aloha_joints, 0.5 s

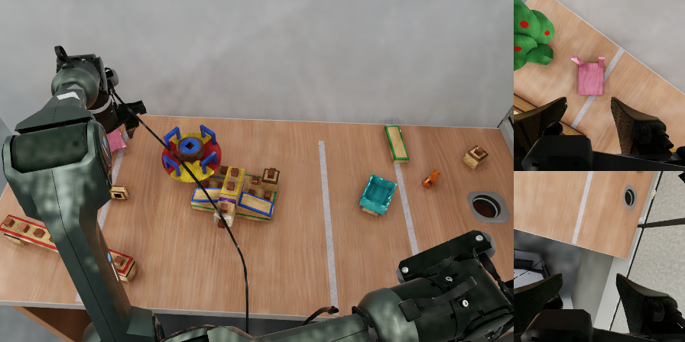R joints -69 43 -32 -4 55 -85, 58 -319 143, 14 -45 -88, 28 -84 47, 85. L joints 17 116 -87 4 54 -18, 415 305 63, 19 13 -97, 55 -84 -1, 73. Camera -112 -31 712, 58 3 -81, 6 -100 0
[0.290, 2.024, -1.513, 0.075, 0.938, -0.309, 0.73, -1.197, 0.745, -0.563, -0.070, 0.968, -1.480, 0.85]

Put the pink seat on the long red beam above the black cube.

[0.301, 2.052, -1.527, 0.071, 0.895, -0.290, 0.74, -1.197, 0.745, -0.563, -0.070, 0.968, -1.480, 0.86]
